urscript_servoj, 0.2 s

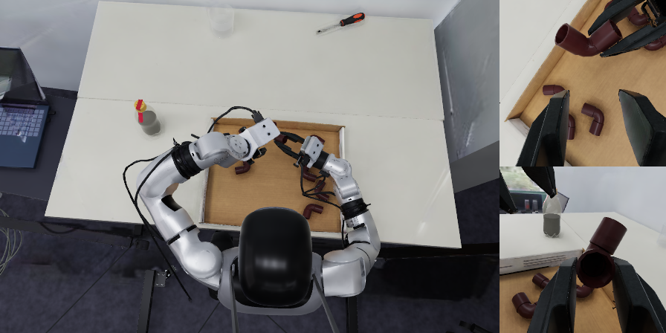R joints -29 -32 19 6 32 0 41, 343 -24 151, 45 89 1, 88 -44 14, 22. L joints -98 56 -58 -9 -107 73 20, 310 34 193, 45 -42 -79, -81 -57 -16, 37. Camera -24 53 1003, 32 0 -95, 5 -100 2
servoj([-0.5057, -0.5583, 0.3286, 0.1000, 0.5649, -0.0067, 0.7235]) # right
rq_move(188) # right
servoj([-1.7056, 0.9778, -1.0073, -0.1620, -1.8686, 1.2815, 0.3471]) # left
rq_move(139) # left

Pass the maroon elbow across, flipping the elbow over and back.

servoj([-0.5539, -0.5377, 0.3351, 0.3704, -0.2453, -0.7989, 0.4388]) # right
rq_move(222) # right
rq_move(137) # left
